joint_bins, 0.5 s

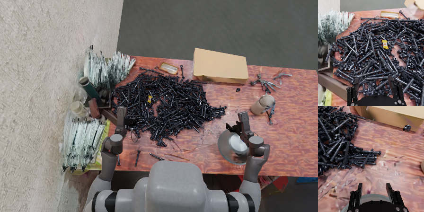R joints -10 26 24 -107 -5 48 44, 454 -399 78, 72 15 -67, 24 -97 5, 56. L joints 6 25 6 -126 -39 59 19, 469 226 128, 80 -15 -58, -16 -99 3, 70. Camera -3 33 1217, 45 2 -89, 2 -100 -1

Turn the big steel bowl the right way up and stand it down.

130 130 127 129 126 138 128 205 128 128 128 128 128 128 128 255
